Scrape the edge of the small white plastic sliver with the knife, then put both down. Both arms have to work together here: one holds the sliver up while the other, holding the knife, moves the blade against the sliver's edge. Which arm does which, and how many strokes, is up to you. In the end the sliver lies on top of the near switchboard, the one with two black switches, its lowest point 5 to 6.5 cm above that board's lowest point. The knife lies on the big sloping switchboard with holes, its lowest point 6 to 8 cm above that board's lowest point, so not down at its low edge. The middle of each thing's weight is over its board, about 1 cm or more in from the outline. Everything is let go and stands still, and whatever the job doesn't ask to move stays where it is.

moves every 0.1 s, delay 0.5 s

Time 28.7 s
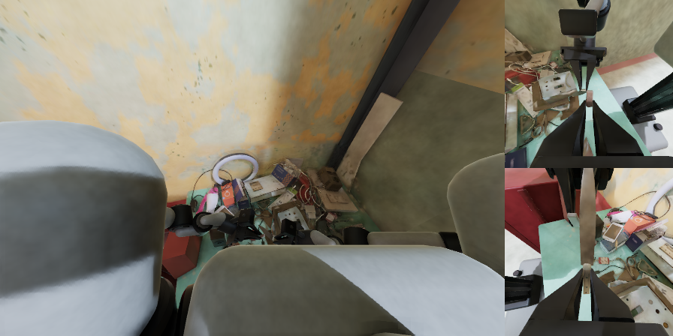C546 R517643295421559516519499598011e612554261 L505630294586548484483499402010e414542269

R488498505
R489499502
R492499497
R496499492
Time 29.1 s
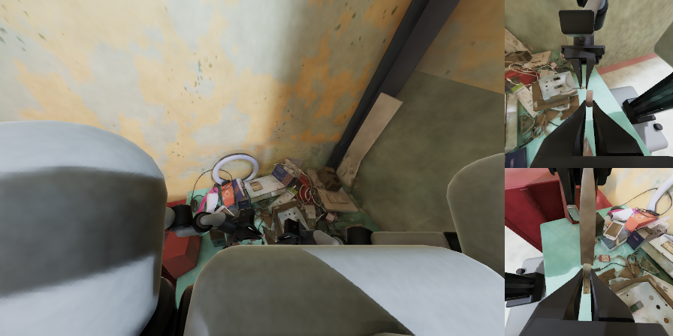C546 R519643297421559515519500598011e612553261 L505630294586548484483499402010e414542269

R498500491
R498501491
R502501495
R505500496
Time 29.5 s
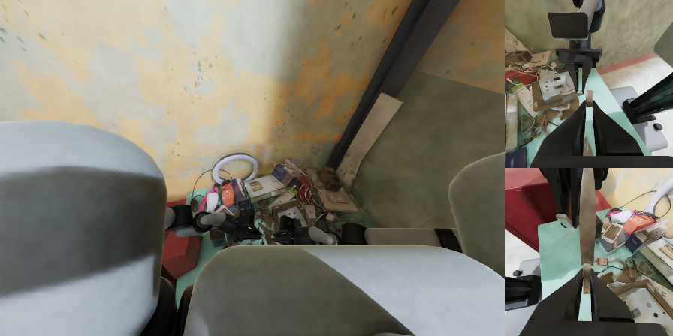C546 R515643298421559516519499598011e611555263 L505630294586548484483499402010e414542269

R507500496
R507499497
R507499497
R507499497
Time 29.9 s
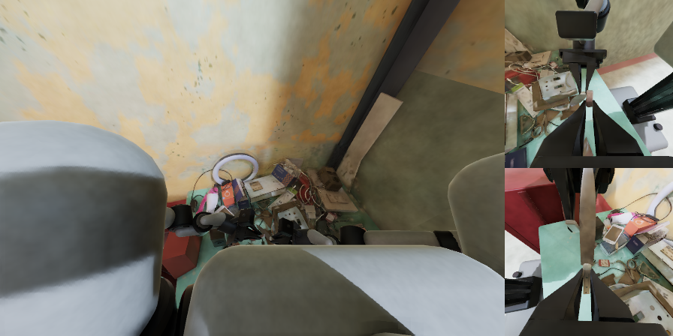C546 R515643295421559516519499598011e612555262 L505630294586548484483499402010e414542269

R505499497
R504499498
R504499500
R505500501
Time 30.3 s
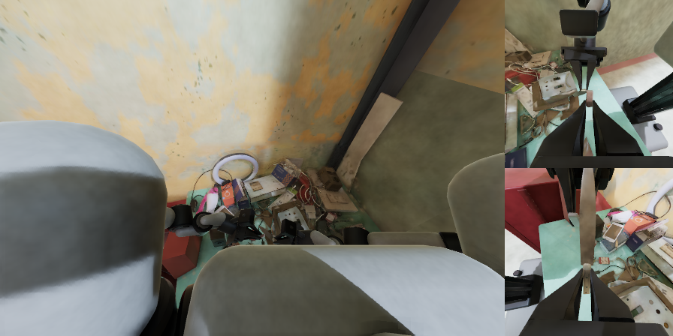C546 R517643295421559516519499598011e612554261 L505630294586548484483499402010e414542269

R505499503
R506499504
R505499503
R503498504
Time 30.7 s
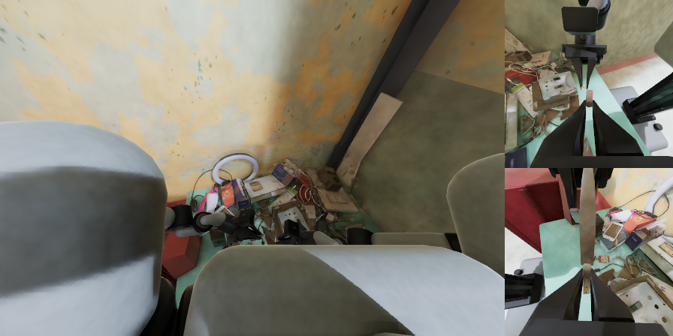C546 R519642294421559516519499598011e613553261 L505630294586548484483499402010e414542269

R501498504
R501498504
R501498504
R501498504
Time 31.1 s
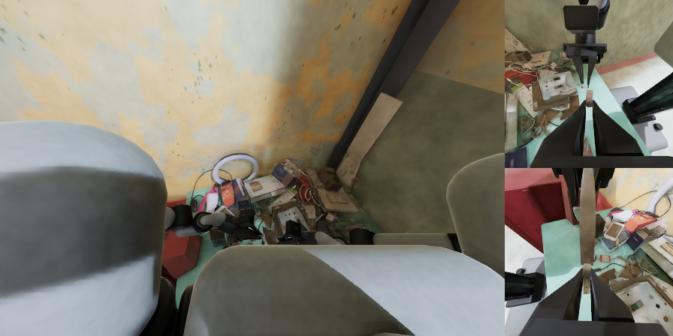C546 R520643294421559515518500598011e613552260 L505630294586548484483499402010e414542269

R501499503
R501499502
hold
hold
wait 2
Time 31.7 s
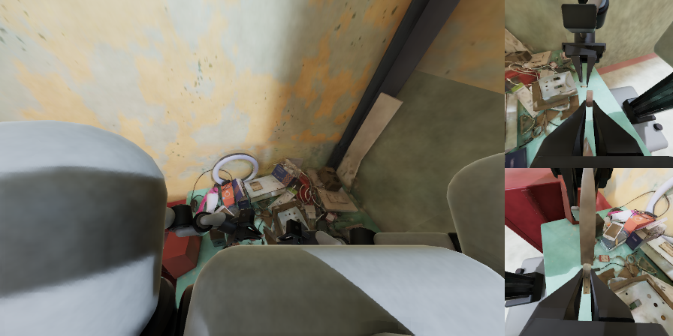C546 R520642294420559515518499598011e613552260 L505630294586548484483499402010e414542269

B505499506
B508498511
B511498516
B512498518
B513498519
B513498519
B513498518
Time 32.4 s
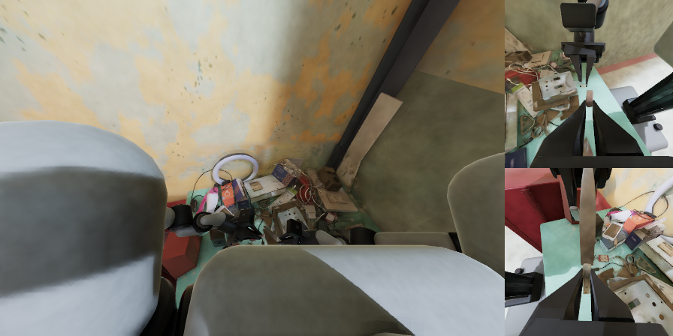C546 R520642296421559515518499598011e613552263 L504630295587548485483499401010e413542269

B513498518
B513499518
B513499518
B513498518
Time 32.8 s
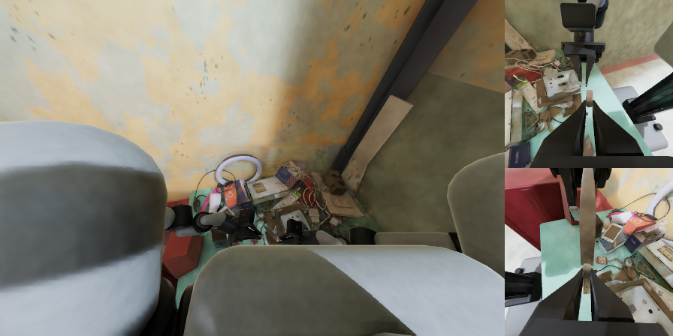C546 R520644298420559514517499598011e614554265 L505633297587548486484499401010e414545270

B513498518
B513498518
B513498518
B513499518
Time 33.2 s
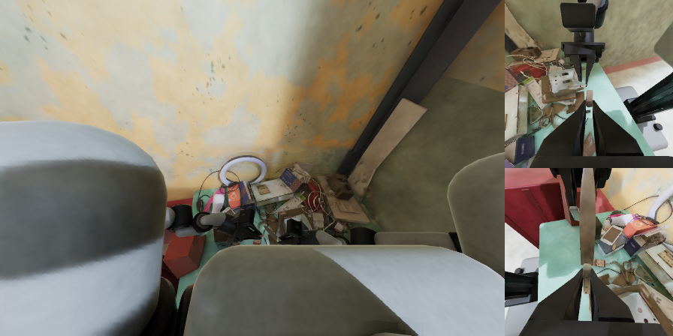C546 R524642298420559514517499598011e618552265 L509631298587548486484499401010e418543271

B513499519
B513499518
B513499519
B513499518
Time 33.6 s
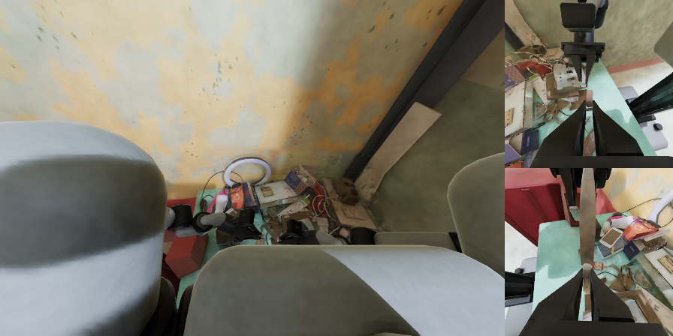C546 R523642298420559515518499598011e616551265 L507630298587548485484499401010e417542271

B513499518
B513499518
B509500513
B506500507
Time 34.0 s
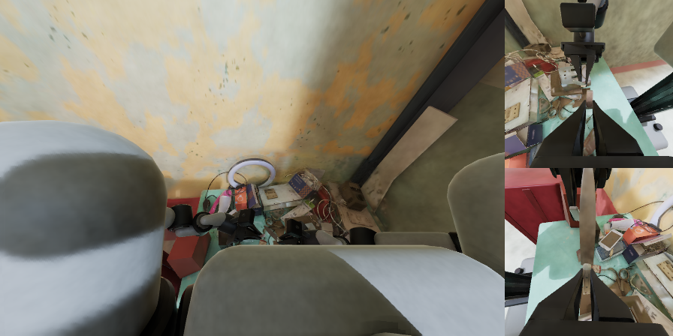C546 R524642299420559515517499598011e617551266 L508630298587548485484499401010e418542272

hold
hold
hold
hold
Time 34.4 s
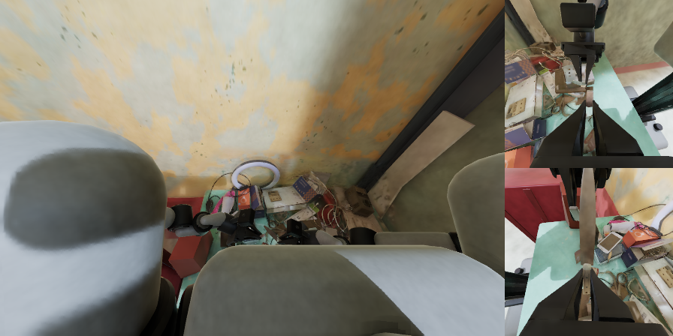C545 R522639299420559514517499598011e616549265 L507627299587548486484499401010e416539272

R513503506 L491500499
R526505513 L481499499
R537509518 L475500499
R527506517498498492490 L483503501502501507490
R517503518496495486490 L495503502503502512490
R511498525496493484490 L503500502504503512490
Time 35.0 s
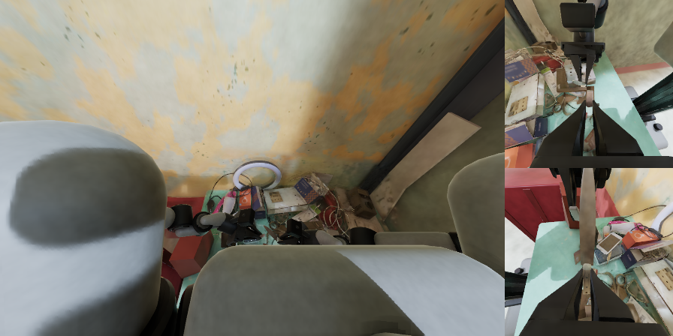C546 R525640299420557516519500598011e617549263 L509629298587547484482500402010e418540273

R509497529497493483490 L504501500504503512490
R509497530496493483490 L503503501504502512490
R508496531496493483490 L505501502504503512490
R509497533496493483490 L506503501504503512490
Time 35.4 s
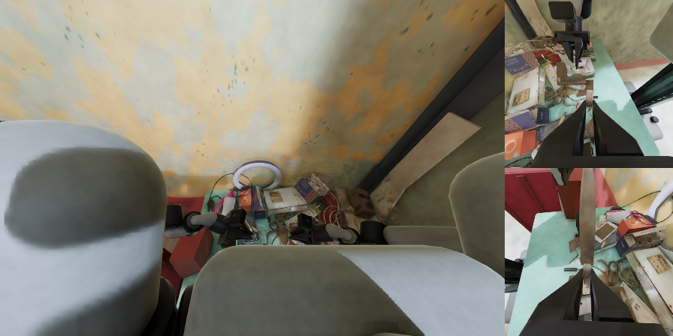C546 R538644306427567511516501599011e618546265 L502630299582555484481500402010e417537271

R511498533496493483490 L507502501504503512490
R512498532496493482490 L508503501504503512490
R510497533496492482490 L508503502504503512490
R509497533496492483490 L509503502504503512490
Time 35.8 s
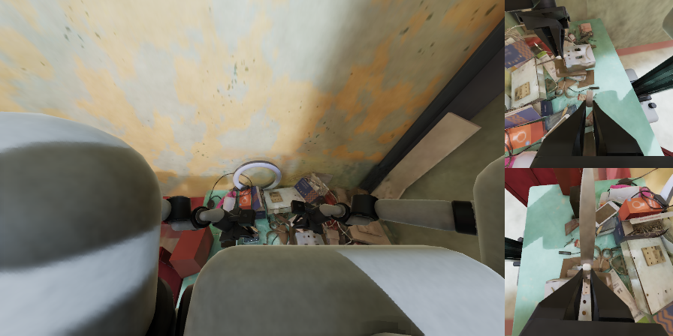C546 R542644317445583499507506600011e615543271 L503631300570570485479501402010e418533273

R508497533497493483490 L509503501503504511490
R507499528496493482490 L509503501503504511490
R505502524496492482490 L508504501504503512490
R502512523496493486490 L509502499503503511490
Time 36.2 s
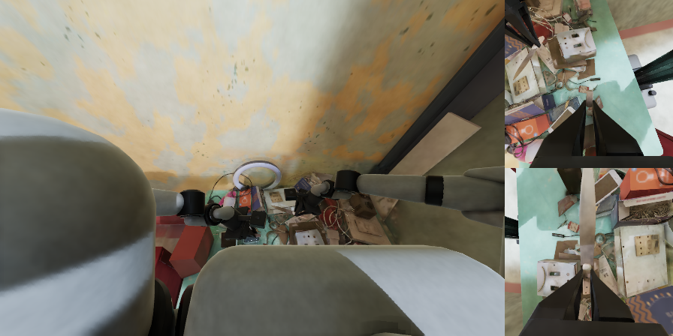C546 R548644328468594487498513599011e609543281 L505633301555582488476502403010e420532277

R501518526497496490490 L509502500503503509490
R501519524498497492490 L507502500502503508490
R497519517498497494490 L505501498502503506490
R493517511498497496490 L504501498501502505490
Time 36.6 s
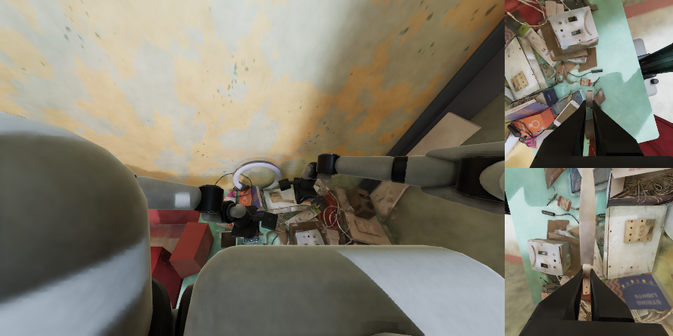C546 R552643341494598480492520598011e599544293 L507635303540591490473502404010e425533283

R494515507498498497490 L502501498500501504490
R496513506499498497490 L503501498500501503490
R497511505499498497490
R497509503 L501501499501501502490
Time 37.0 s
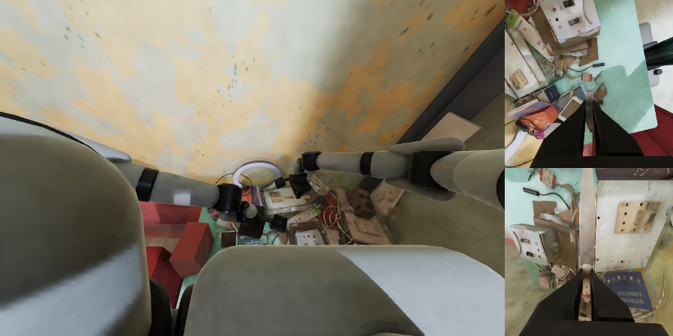C546 R554651351509597476491525596011e587549300 L509636304528596493469502405010e430535289

R497507503 L500501499
R499506502499500499490
R499506501499499498490 L500501500500501502490
R498506502
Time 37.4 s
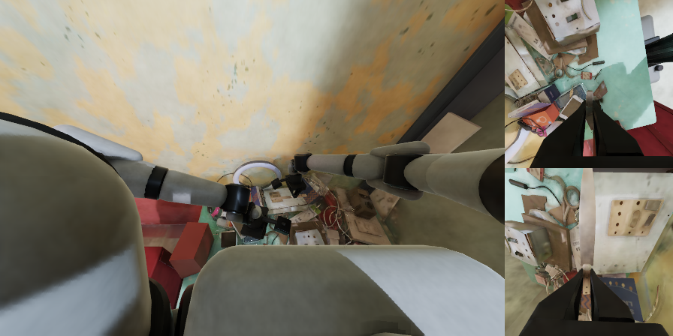C546 R554655354514596475490527596011e581553303 L510636304525597494468502405010e432536291

R497506502 L500501500500500502490
R499505501499500499490 L498501500
R500504499
R498503499
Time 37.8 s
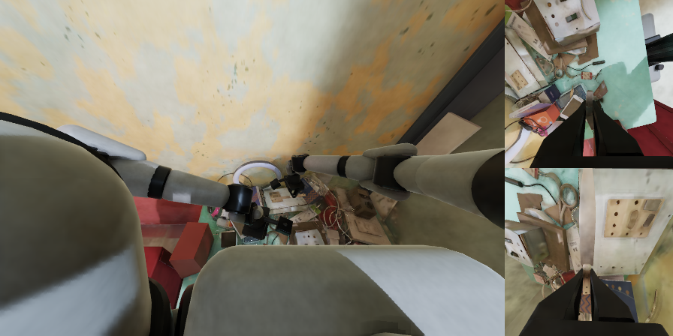C546 R554657356516595474489527596011e577555304 L511636304523597494468502405010e433537292

R499502499
R500502499
R500502498
R500502498
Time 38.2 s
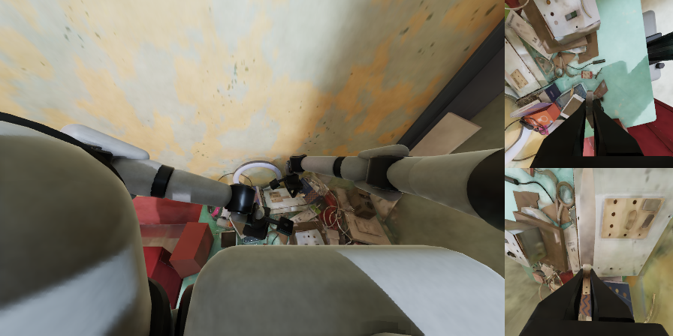C546 R553658357516595474489528595011e575556304 L511636304521598495468502405010e434537293

R500501499
hold
hold
hold
R501502500
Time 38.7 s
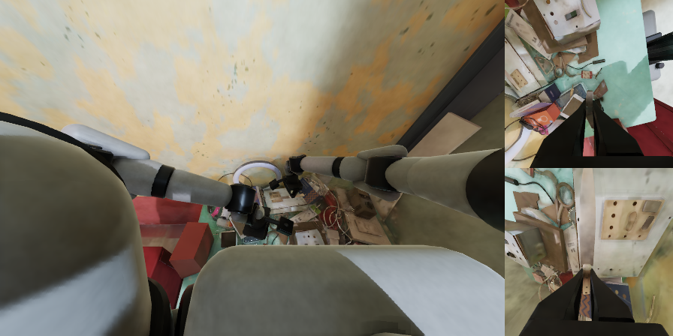C546 R553659356516595474489528595011e575556304 L511636304521598495468502405010e434537293

R502504499
R502505499
R501504500
R501504501
R501504501
R502505500
R501504501
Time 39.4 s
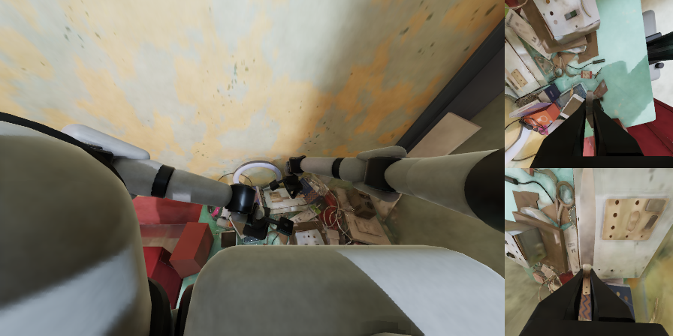C546 R554660356517595473489529595011e574557304 L511636304521598494468502405010e434537293

R501504501
R501504501
R501505501
R501504501
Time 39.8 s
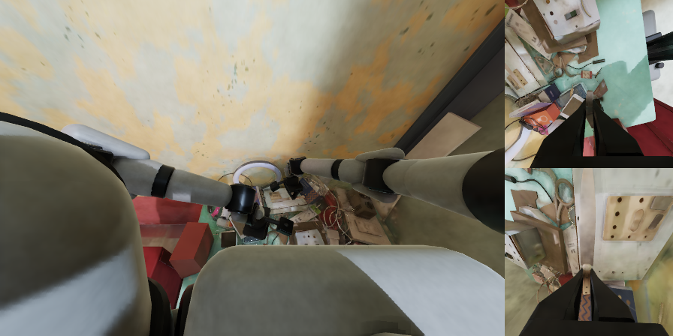C546 R554661356517595473489529595011e574558304 L511636304521598494468502405010e434537293

R500504501
R500505501
R501506500
R501504500
